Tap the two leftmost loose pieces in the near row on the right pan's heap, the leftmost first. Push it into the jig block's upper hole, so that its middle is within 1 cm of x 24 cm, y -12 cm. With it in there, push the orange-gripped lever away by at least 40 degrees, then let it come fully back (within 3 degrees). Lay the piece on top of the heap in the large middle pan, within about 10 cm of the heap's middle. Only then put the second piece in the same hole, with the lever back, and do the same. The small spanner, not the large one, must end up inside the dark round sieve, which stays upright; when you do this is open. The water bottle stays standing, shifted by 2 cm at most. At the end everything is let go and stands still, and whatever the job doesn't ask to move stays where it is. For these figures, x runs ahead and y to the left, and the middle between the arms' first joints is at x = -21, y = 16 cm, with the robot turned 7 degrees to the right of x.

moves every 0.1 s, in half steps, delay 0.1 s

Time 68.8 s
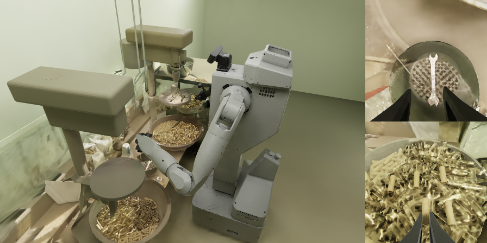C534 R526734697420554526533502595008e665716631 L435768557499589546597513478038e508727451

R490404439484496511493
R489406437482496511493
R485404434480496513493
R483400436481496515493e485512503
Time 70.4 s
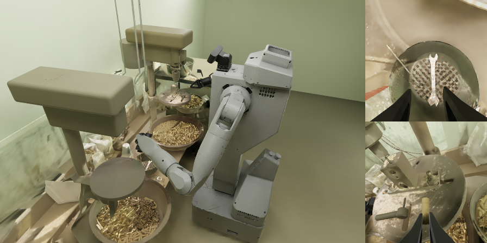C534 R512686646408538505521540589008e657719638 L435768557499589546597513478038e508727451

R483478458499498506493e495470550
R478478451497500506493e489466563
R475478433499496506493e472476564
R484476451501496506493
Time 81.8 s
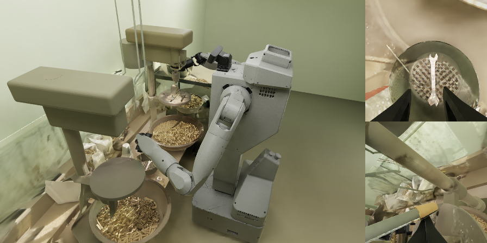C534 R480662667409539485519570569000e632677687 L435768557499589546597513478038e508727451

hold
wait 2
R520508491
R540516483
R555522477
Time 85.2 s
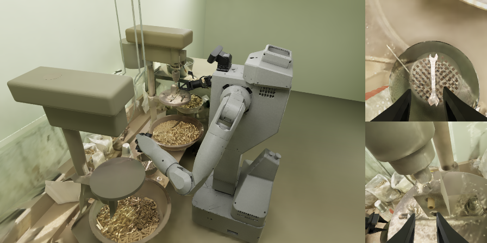C534 R493682635405531511522535591025e639686681 L435768557499589546597513478038e508727451

R503510505
R504512503
R504512503
R501510504
R502508502
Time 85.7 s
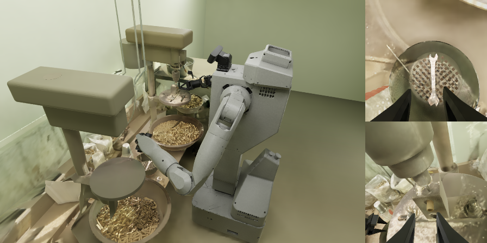C534 R493682636405531511522535591025e638685681 L435768557499589546597513478038e508727451

R502506502
R502504500
hold
hold
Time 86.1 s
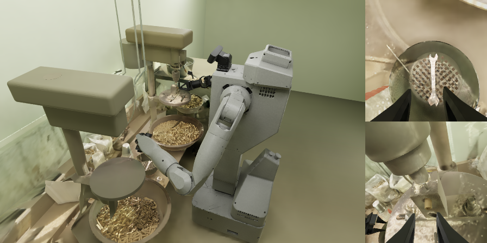C534 R493683636406531512523535591025e638685681 L435768557499589546597513478038e508727451

hold
R491502503
R487504504
R483498507
R484492507
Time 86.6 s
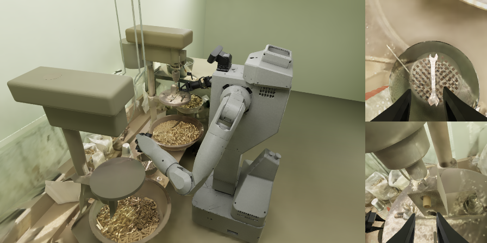C534 R492685636406533511523534591025e637685682 L435768557499589546597513478038e508727451

R487494506
R485494505
R487496504
R491492505
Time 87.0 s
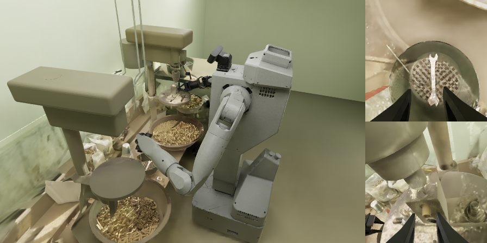C534 R490685637406533511523534591025e635685683 L435768557499589546597513478038e508727451

R496494501
R498498502500500500492
R500498502500500500492
R500498502500500500486
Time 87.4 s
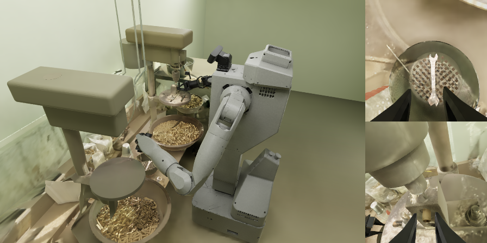C534 R489684637406532512523534591020e634685683 L435768557499589546597513478038e508727451

R500498500502500500489
R500500500500500500492
R500500500500500500493
R500500500500500500495
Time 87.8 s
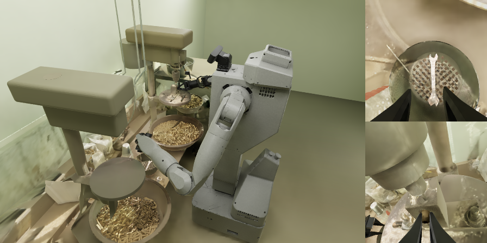C534 R489684637406532512523534591009e634685683 L435768557499589546597513478038e508727451

R500500500500500500495
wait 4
R515500495
R530500489
R551506489503498496492
R563508491505496495492
R580510496510494492492e606530427
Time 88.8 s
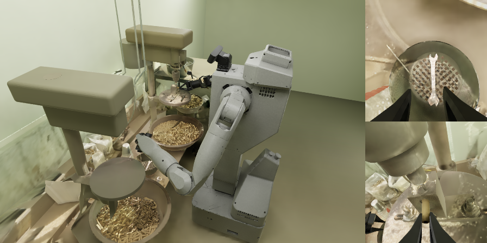C534 R494683637406533511523533592009e639684681 L435768557499589546597513478038e508727451

R597514501512492488492e630550393
R615520502513490484492e650564360
R603520506511492484492e634568363
R612532509513492482492e642566340
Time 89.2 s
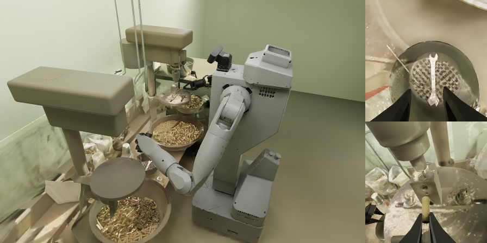C534 R501683636406534509520529594009e649688673 L435768557499589546597513478038e508727451

R620542511516492480492e647556323
R626550512518490477492e649538313
R606544510514494480492e616538334
R592566508512496478492e600530345
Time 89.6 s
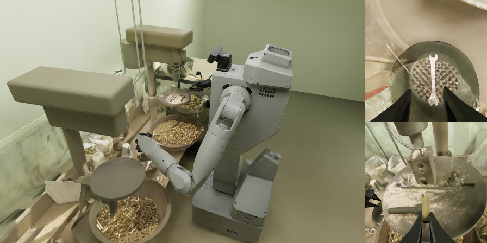C534 R512685636408538507516521596009e664696656 L435768557499589546597513478038e508727451

R577586503512496480492e585520361
R563600499510496479492e572508379
R543574499505500485492e544512410
R521564498500502490492
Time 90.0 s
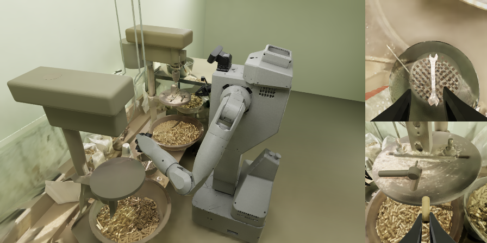C534 R524698636412547506514512598009e676699637 L435768557499589546597513478038e508727451

R500558498503500494492
R501574492503496492492e502512476
R502550498503498494492e500524465
R502546500501502496492
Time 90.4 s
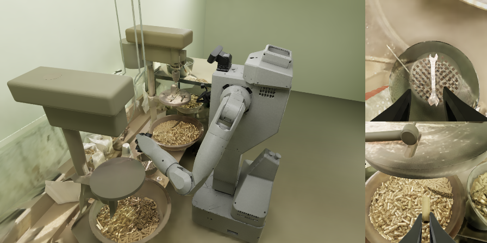C534 R525711635415552506513509599009e679699632 L435768557499589546597513478038e508727451

R498556498503500494492
R499574492503498492492e498512487
R500550498505498495492e496518477
R498546498501500496492
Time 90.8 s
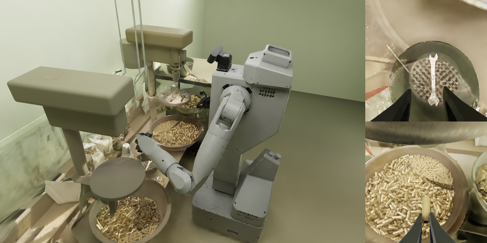C534 R525724634417556507513506599009e679701629 L435768557499589546597513478038e508727451

R498556498503500496492
R499574494503498492492
R500548500505498495492e494514489
R489542496505498497492e484528485
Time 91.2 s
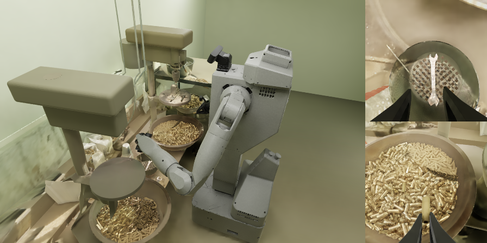C534 R526736633420559508512504599009e678704626 L435768557499589546597513478038e508727451

R479552492503500496492
R475568490
R483540503502500498492
R470532499
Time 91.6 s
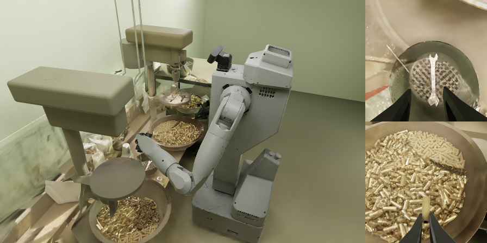C534 R523747630421561507511502599009e674709626 L435768557499589546597513478038e508727451

R453536490502500498492
R441546490
R457522503
R456520498
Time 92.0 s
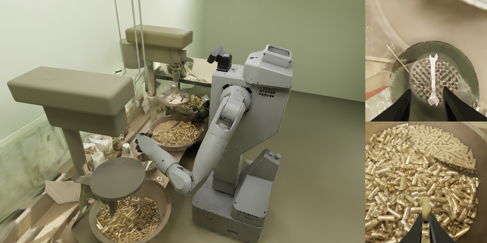C534 R515755628422562508511501599009e666717626 L435768557499589546597513478038e508727451

R448528487
R437532487
R451516500e454532508
R465518502e465518512
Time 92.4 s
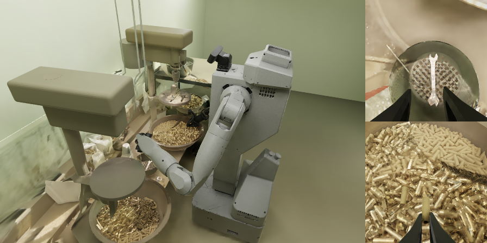C534 R506761626422562508511501599009e657724626 L435768557499589546597513478038e508727451

R472524497
R478528500
R479518502
R482512501
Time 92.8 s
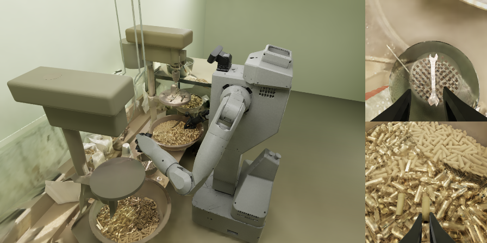C534 R501766626423563509511500599009e652727627 L435768557499589546597513478038e508727451

R486508498
R490508498
R492512499
R492514497
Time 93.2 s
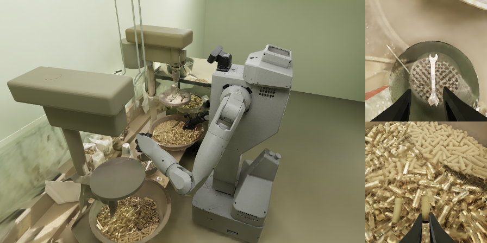C534 R499768626422562509511500599009e650728627 L435768557499589546597513478038e508727451

R492512499
R494508499e493500507
R494502499
hold
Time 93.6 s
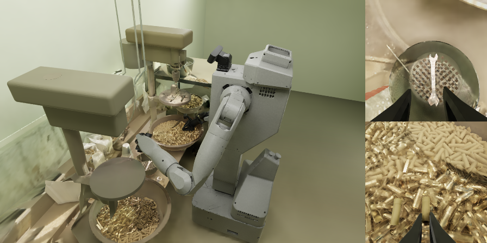C534 R498770625422562508511501599009e649729627 L435768557499589546597513478038e508727451

R498498502502500500514
R498498502502500500514
R498498500500500500512
hold
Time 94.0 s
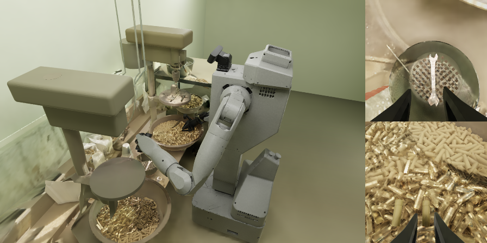C534 R498770626422562509511500599021e649729627 L435768557499589546597513478038e508727451

hold
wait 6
R508478499
R516456501
R537428498
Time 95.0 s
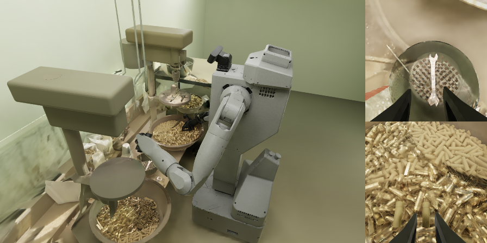C534 R498767626422561509512500599022e650728627 L435768557499589546597513478038e508727451

R558420496
R558434492
R548454490
R529482495e524474514
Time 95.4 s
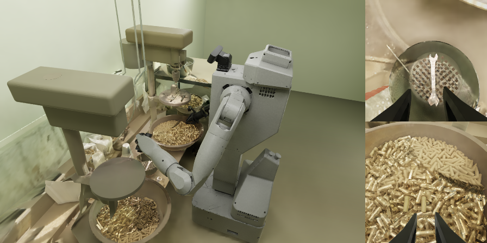C534 R508751625421561509511500599022e658722629 L435768557499589546597513478038e508727451

R513496498e509484516
R504502501
hold
hold
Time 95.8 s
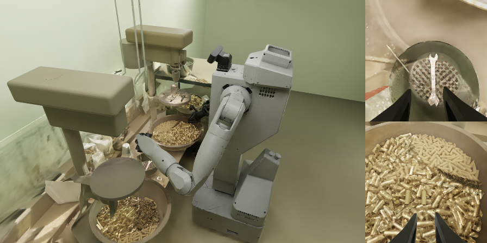C534 R509750625422562509511500599022e660720630 L435768557499589546597513478038e508727451

hold
hold
hold
hold
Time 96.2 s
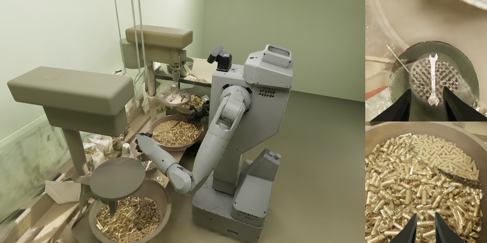C534 R509750625422562509511500599022e660720630 L435768557499589546597513478038e508727451

hold
hold
hold
hold
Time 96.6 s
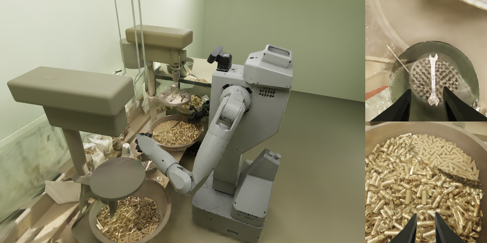C534 R509750625422562509511500599022e660720630 L435768557499589546597513478038e508727451

hold
hold
hold
hold
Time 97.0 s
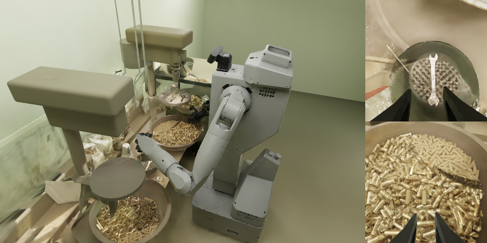C534 R509750625422562509511500599022e660720630 L435768557499589546597513478038e508727451

done
